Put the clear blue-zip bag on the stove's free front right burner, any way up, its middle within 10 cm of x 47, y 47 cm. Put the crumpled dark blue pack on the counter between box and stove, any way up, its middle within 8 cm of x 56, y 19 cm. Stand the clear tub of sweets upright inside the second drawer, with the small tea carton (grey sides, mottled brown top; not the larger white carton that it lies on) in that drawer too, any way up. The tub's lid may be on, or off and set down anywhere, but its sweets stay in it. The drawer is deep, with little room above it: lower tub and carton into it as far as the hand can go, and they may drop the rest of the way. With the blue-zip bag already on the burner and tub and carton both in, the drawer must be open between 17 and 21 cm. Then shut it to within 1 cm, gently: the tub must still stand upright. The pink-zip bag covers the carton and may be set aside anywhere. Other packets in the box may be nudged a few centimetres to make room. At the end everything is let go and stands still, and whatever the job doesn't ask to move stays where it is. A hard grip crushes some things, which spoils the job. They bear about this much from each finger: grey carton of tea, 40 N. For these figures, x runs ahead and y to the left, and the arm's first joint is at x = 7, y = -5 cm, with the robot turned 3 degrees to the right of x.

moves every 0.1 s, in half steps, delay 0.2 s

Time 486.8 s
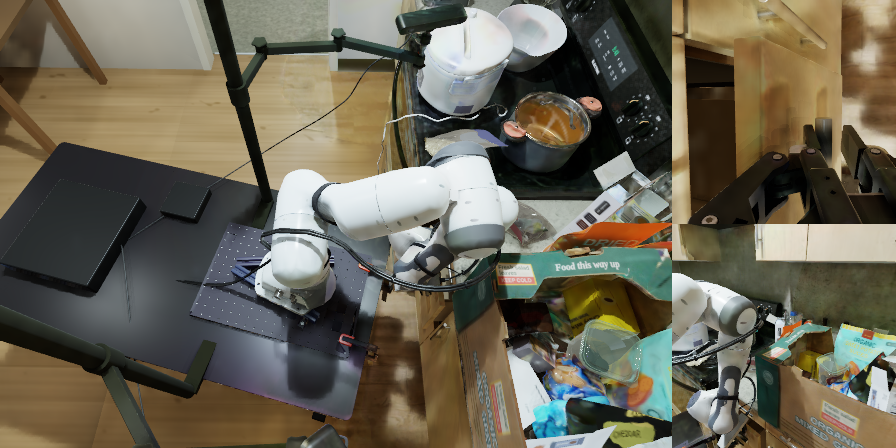C561 R579819361537589472408539502023e563651347

R502512487
R503512490
R504510495
R503510502
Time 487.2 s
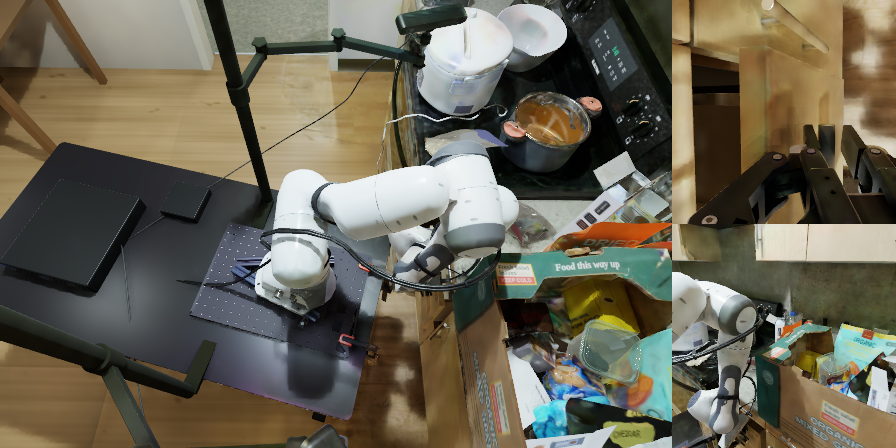C561 R579819359537588472408539502023e563651347

R504510505
R504510505
R503508502
R502506501
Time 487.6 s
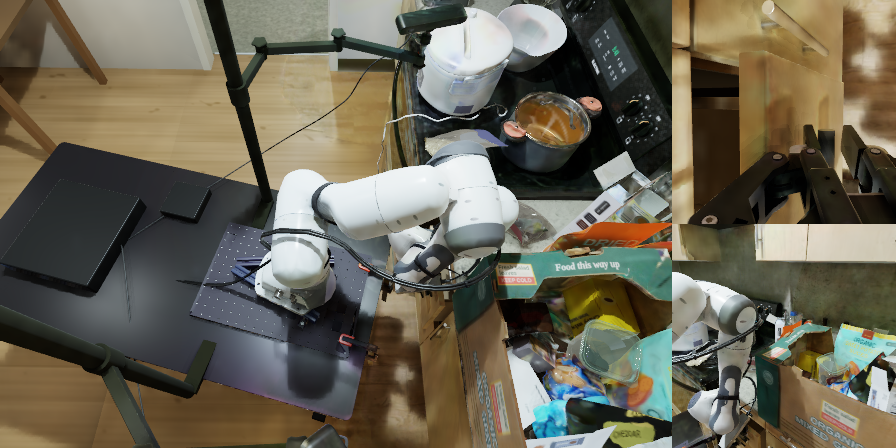C561 R579819359537588471408539501023e563651347

hold
hold
hold
hold
